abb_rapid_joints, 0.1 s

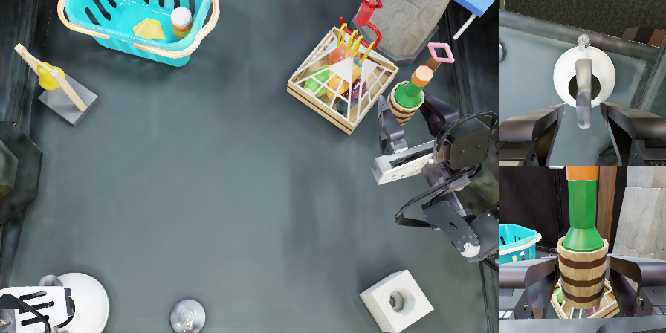R joints 43 -10 49 -70 106 133, 35 -228 240, 95 31 -8, 31 -95 1, 40. L joints -51 -7 24 -1 73 25, -240 280 141, 0 -1 -100, -22 98 -1, 39. Camera -242 -14 848, 29 0 -96, 0 -100 0
T_ROB_R: MoveAbsJ [43.3,-10.0,48.9,-70.2,105.6,133.2], vmax, fine, tool0;
T_ROB_R: g_MoveTo 40.0;
T_ROB_L: MoveAbsJ [-51.4,-6.8,23.9,-0.8,72.5,24.8], vmax, fine, tool0;
T_ROB_L: g_MoveTo 38.7;

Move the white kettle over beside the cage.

T_ROB_R: g_MoveTo 0.0;
T_ROB_L: MoveAbsJ [-51.1,-5.6,25.8,-1.0,69.9,24.4], vmax, fine, tool0;
T_ROB_L: g_MoveTo 39.8;
